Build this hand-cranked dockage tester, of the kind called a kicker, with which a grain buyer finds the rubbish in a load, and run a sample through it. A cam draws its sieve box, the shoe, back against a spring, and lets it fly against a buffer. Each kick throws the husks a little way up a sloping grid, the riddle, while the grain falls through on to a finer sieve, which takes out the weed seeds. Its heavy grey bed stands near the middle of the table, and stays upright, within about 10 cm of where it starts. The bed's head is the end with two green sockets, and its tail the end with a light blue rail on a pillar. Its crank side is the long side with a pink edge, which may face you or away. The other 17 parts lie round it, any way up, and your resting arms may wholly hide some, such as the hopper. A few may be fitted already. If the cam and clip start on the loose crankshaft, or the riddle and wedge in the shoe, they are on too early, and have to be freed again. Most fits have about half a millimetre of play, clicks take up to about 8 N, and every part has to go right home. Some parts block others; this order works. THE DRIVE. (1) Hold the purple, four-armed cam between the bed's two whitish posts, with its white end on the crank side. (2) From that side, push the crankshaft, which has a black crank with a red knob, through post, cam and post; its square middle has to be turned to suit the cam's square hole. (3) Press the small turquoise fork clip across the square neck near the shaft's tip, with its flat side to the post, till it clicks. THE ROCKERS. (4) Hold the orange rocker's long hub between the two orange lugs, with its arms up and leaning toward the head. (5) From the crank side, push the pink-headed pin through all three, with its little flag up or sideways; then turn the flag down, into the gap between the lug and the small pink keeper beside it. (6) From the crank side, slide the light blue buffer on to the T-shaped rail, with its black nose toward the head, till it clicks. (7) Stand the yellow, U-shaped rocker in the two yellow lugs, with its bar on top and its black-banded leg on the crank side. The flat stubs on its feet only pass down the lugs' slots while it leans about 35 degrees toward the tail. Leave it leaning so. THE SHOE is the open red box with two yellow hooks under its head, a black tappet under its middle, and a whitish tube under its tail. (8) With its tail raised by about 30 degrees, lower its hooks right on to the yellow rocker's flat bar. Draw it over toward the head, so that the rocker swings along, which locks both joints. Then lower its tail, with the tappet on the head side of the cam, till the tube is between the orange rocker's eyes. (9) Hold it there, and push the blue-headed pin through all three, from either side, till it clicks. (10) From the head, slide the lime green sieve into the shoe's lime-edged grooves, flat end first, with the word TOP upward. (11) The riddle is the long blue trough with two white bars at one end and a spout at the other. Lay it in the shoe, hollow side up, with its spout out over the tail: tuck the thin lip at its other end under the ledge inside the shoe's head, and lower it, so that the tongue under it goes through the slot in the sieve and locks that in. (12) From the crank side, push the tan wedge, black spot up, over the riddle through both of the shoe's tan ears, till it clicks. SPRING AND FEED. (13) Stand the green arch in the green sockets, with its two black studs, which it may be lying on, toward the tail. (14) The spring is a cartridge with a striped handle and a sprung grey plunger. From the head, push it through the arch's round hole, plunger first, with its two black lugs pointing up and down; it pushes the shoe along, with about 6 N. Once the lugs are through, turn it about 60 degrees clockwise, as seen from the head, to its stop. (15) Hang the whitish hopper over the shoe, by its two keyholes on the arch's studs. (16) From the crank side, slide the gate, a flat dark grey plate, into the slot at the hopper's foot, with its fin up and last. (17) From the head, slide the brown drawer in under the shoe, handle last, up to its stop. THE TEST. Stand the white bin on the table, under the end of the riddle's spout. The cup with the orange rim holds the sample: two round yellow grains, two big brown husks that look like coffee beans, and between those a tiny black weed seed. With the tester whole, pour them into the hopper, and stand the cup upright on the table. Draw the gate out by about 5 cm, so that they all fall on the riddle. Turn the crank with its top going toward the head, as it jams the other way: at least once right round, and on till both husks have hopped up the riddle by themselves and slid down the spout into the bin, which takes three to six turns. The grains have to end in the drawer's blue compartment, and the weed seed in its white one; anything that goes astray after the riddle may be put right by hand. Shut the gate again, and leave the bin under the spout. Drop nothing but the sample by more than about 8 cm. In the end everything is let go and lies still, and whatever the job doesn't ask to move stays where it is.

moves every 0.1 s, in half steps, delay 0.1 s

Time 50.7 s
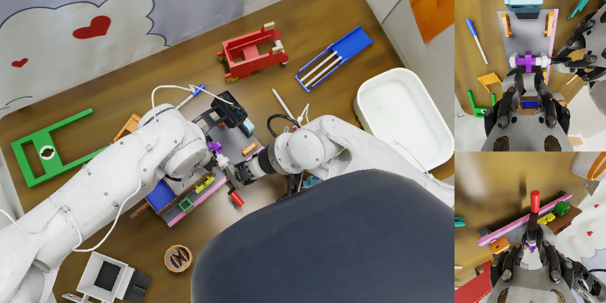C577 R502738293442580486435444450019e610693263 L488726304518597514563500422019e423649241

hold
hold
hold
hold
